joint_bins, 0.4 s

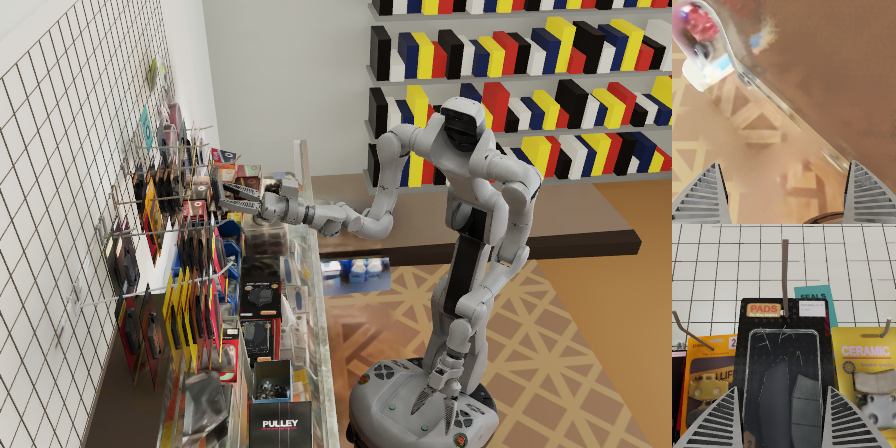R joints -37 2 -9 -120 -19 -30 -41, 664 -391 550, 68 -65 34, -69 -72 1, 80. L joints 69 -1 -1 -102 1 54 1, 437 241 -181, 49 3 -87, 3 -100 -2, 119. Base. Camera 1580 789 1446, -64 -53 -56, -64 77 0

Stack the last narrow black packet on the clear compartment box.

121 144 101 81 113 71 129 155 128 128 128 128 128 128 128 253 128 128 128
